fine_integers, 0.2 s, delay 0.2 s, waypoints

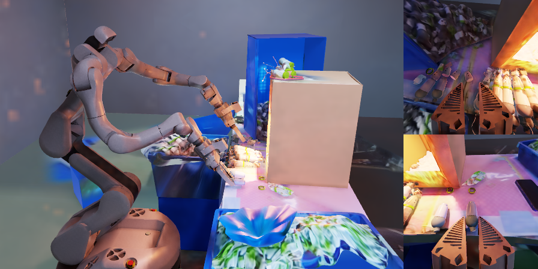R 613 -98 31, 62 0 -78, 0 -100 0, 36. L 659 350 83, 56 10 -83, 18 -98 1, 46. Camera 637 -1707 850, -10 93 -34, 99 10 0
61276,-9819,3105,-29614,7,-10349,3632,65940,34973,8320,-29468,-2753,-9109,4570

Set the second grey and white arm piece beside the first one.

61217,-10007,2746,-29648,57,-10319,3196,66514,35583,8578,-29323,-2855,-9227,4774
